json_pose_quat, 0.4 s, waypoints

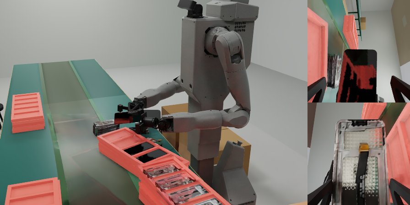R 484 -35 199, 52 85 -4, 7 -8 -99, 76. L 505 50 209, 74 -67 -7, 2 -8 100, 89. Camera 951 1707 943, -31 -89 -34, -94 33 0
{"right": {"position": [0.484, -0.035, 0.199], "rotation": [0.658, -0.701, 0.161, -0.222], "gripper": 0.076}, "left": {"position": [0.505, 0.050, 0.209], "rotation": [0.617, 0.674, 0.282, 0.292], "gripper": 0.089}}

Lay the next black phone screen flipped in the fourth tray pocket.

{"right": {"position": [0.495, -0.022, 0.207], "rotation": [0.669, -0.682, 0.199, -0.220], "gripper": 0.065}, "left": {"position": [0.517, 0.041, 0.211], "rotation": [0.614, 0.674, 0.283, 0.296], "gripper": 0.090}}
